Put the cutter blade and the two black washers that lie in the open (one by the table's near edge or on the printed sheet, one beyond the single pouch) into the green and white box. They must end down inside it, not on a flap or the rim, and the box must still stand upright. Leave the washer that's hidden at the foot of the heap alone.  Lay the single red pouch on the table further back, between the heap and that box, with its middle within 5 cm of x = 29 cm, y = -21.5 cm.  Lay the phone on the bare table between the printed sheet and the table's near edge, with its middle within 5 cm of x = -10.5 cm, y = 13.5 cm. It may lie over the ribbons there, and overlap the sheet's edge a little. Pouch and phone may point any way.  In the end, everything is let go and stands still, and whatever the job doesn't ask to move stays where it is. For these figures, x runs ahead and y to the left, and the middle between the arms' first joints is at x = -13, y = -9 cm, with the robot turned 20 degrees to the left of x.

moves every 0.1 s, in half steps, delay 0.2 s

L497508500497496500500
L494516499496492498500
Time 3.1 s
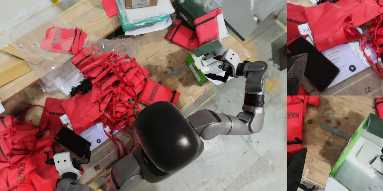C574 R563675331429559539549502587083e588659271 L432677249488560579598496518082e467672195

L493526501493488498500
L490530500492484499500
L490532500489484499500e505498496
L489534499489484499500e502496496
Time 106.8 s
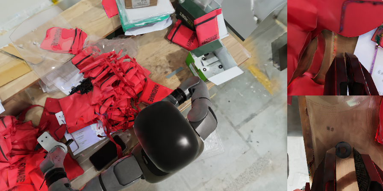C574 R491716267451583474451499587017e544670307 L401711253467590529566500575001e441647210

R502470490
R501490494
R499494496
R497494497
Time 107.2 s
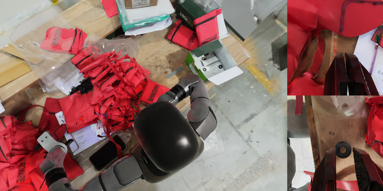C574 R491709267452583473450500587017e543669308 L401711253467590529566500575001e441647210

R497494497
R497496497
hold
hold
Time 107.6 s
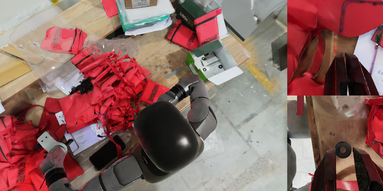C574 R491709267451583472450500587017e543668308 L401711253467590529566500575001e441647210

hold
hold
hold
hold
hold
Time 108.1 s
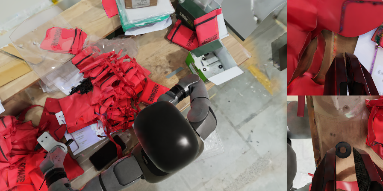C574 R491709266451583472450500587017e543668308 L401711253467590529566500575001e441647210

hold
R505492512502502499490
R509484521502506499490
R523472541503514497490
R532464554502520496490
R530462556502520496490
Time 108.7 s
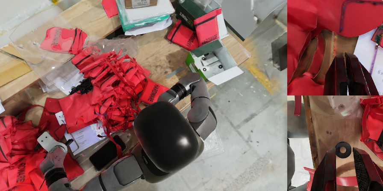C574 R493706270450583475453498588017e545665310 L401711253467590529566500575001e441647210

R529462554500522497490
R530464556497524497490
R526470551497522497490
R526474551497522497490
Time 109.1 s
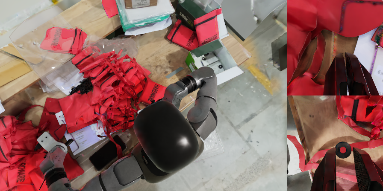C574 R498700282450585485466497594017e555657311 L401711253467590529566500575001e441647210

R529476554496524498490
R535478565497530497490
R532476564497528500490
R533476571497530500490
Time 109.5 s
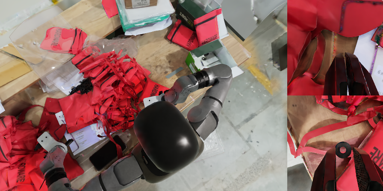C574 R505696291450586490480500598017e565648309 L401711253467590529566500575001e441647210

R537478576497534500490
R521484558500524503490
R524484558500524503490
R532484564500528503490
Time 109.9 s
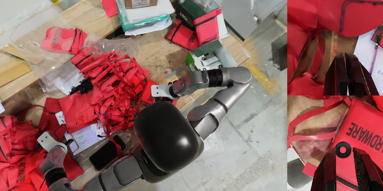C574 R511693300451587496497503600017e574638302 L401711253467590529566500575001e441647210

R541486572500532500490
R537482570500532503490
R543482571499532506490
R551486572498534501490
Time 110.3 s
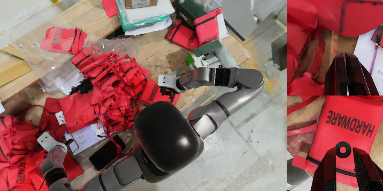C574 R517691309450587502512505599017e576628296 L401711253467590529566500575001e441647210

R556484568498532504490
R560484567500534503490e488462476
R570482569501536502490
R545488549500526503490
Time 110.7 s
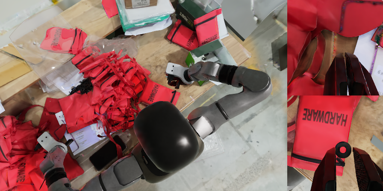C574 R526688320450586510529506595017e576621292 L401711253467590529566500575001e441647210

R551486549501524502490
R562484550501528502490
R579480562503534500490
R561486549503526500490e508502488
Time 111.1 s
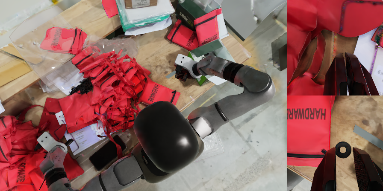C574 R534686327450585516542508591017e575618289 L401711253467590529566500575001e441647210

R565486548504526499490e511506491
R576492546503528495490
R600498550500534490490
R575494542502526493490
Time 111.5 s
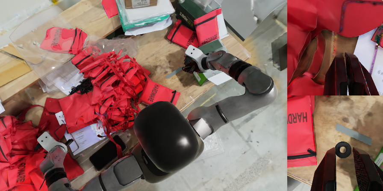C574 R542684333450584523553509584017e576618288 L401711253467590529566500575001e441647210

R574500540504528492490
R579508539502530493490
R591510547502536490490
R591522545501538489490
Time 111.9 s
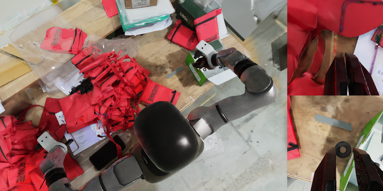C574 R553685339456585529565507576017e576619289 L401711253467590529566500575001e441647210

R589534539499538486490
R586542533496536485490
R580550528494534484490
R574556524493532482490
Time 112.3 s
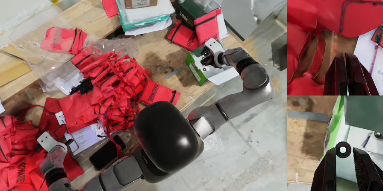C574 R564691345465588534577506563017e577624292 L401711253467590529566500575001e441647210

R564552518493528482490
R560554513492526481490
R557560513492524481490
R547546510493520485490
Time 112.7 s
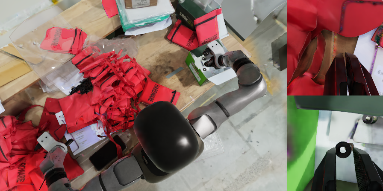C574 R570703347475591532586505552017e577632297 L401711253467590529566500575001e441647210

R543526511497516487490
R539512510500512487490
R532508507500508490518
R531498506501506492518
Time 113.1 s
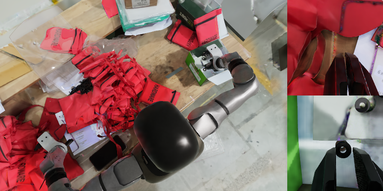C574 R573711347481594529589504545017e577639299 L401711253467590529566500575001e441647210

R528492506502506493514
R527492504502506493500
R527492504502506493500
R525492505502506493500
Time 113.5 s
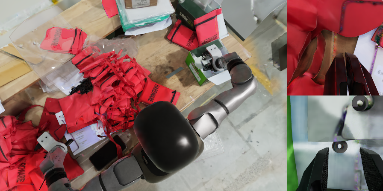C574 R573712348482594529589503545033e576640300 L401711253467590529566500575001e441647210

R521492504501504494500
R514476501503502497500
R507458499
R495424497512498505500
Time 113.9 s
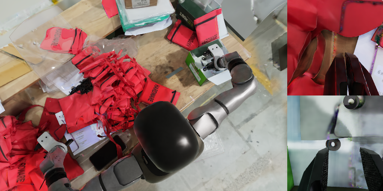C574 R576710348486594530590500543033e577637299 L401711253467590529566500575001e441647210

R480404491520496512500
R469392487529492520500
R456398484533488525500
R466440487521492519500
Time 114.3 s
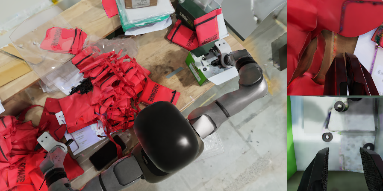C574 R577693347484590540590496544033e577627294 L401711253467590529566500575001e441647210

R478478492509496511500
R489504496501500507500
R496502498
R497500500
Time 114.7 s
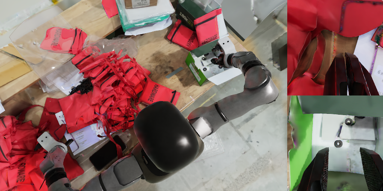C574 R573686345475585547588499548033e576619289 L401711253467590529566500575001e441647210

hold
hold
hold
L497510503
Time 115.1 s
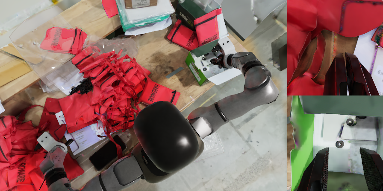C574 R573686345475584547588500547033e576619289 L401711253467590529566500575001e441647210

L495520507
L494532505
L497536500
L499530498
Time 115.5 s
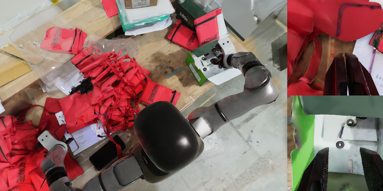C574 R573686345475584547588500547033e576619289 L400713255467589531566499575001e441649211

L502524499
L503520500
L507516505e504522499
L508508506e505520496
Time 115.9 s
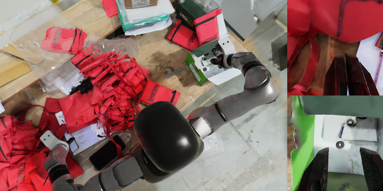C574 R573686345475584548588500547033e576619289 L400718255467590529566500575001e441653212

L511502504
L518502503
L518502506
L519502505
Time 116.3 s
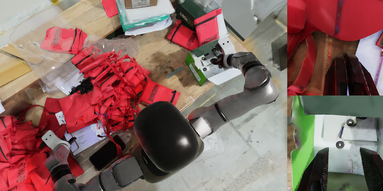C574 R573686345475584548588500547033e576619289 L401719255466589529566501575001e442655212

L519502505
L519502505
L519502508
L518502506
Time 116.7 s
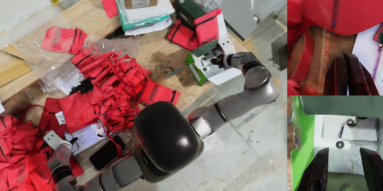C574 R573686345475584548588500547033e576619289 L403718255465589528565502576001e442655210

L518504506
L518504506e508514494
L519504505e508516494
L519504505
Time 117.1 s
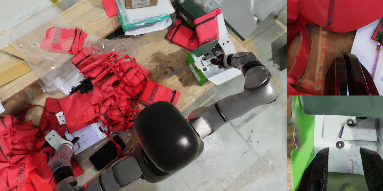C574 R573686345475584548588500547033e576619289 L404718255464589528565502576001e443655210

L522504505
L519506505
L519506505
L522506505503502495500
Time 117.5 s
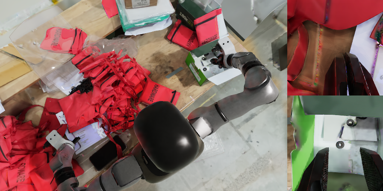C574 R573686345475584548588500547033e576619289 L405718255464589528565502576001e444656209

L522508505503502495500
L524506507502502493500e508516494
L522508505501502494500e507518496
L520508502
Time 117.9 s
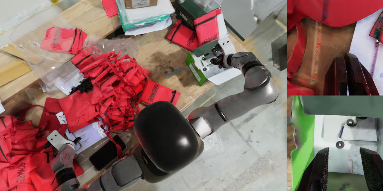C574 R573686345475584548588500547033e576619289 L406718255464589529565501576001e444657208

L517508499
L516508500499504496500
L516510500499504496500
L513510500499502496500
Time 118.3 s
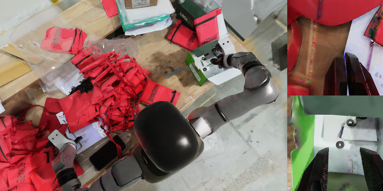C574 R573686345475584548588500547033e576619289 L407718256464588530565501576002e445658208

L513508500
L512508498
L511508501
L510506500
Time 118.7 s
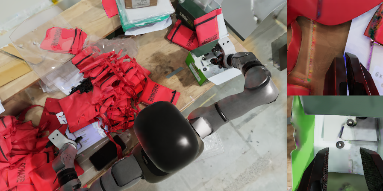C574 R573686345475584548588500547033e576619289 L407718256464588529565502576002e445658208

L508500501507508489519
L507494505512516483519
L509494505512518483535
L510496502509514485525
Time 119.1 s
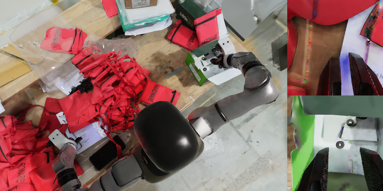C574 R573686345475584548588500547033e576619289 L409717257471589535569494572019e445657207

L505492506509510492514
L497498503504504499500
L493502504
L493506504
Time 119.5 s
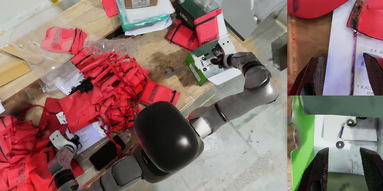C574 R573686345475584548588500547033e576619289 L412718257481589541573485567044e444656208

L497508503
L503508500
L509506498
L513506500
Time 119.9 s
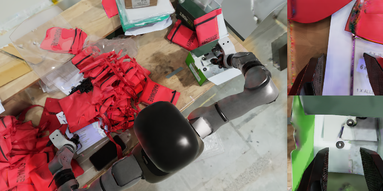C574 R573686345475584548588500547033e576619289 L411718259479589542573486567044e444656208

L512506498
L513506500
L516506500
L517504499
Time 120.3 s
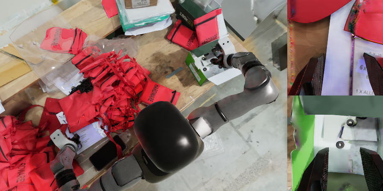C574 R573686345475584548588500547033e576619289 L412718259477588541573488567044e445657207

L520504499
L518504500
L516504500
L516506500
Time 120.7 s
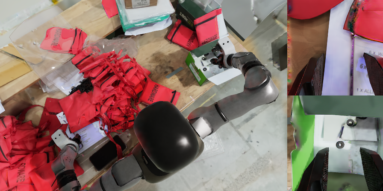C574 R573686345475584548588500547033e576619289 L413718259477588541573488567045e445657206

L518504500
L518504500
L517504502
L517504502
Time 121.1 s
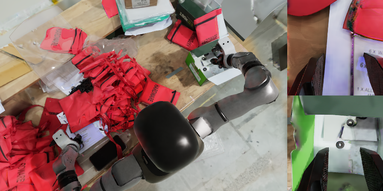C574 R573686345475584548588500547033e576619289 L414718258477588541573488567045e446657206

L517504502
L517504502e507514496
L514504501e506514498
L511504501
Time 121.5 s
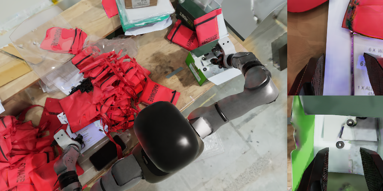C574 R573686345475584548588500547033e576619289 L415718258477588540573488568045e446657205

L511506501501502494500
L510506500
L510506500
L510504500
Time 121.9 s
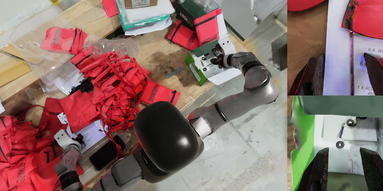C574 R573686345475584548588500547033e576619289 L416718259477588541573488568045e446658205

L510504500
L510504500
L508506501
L508506501
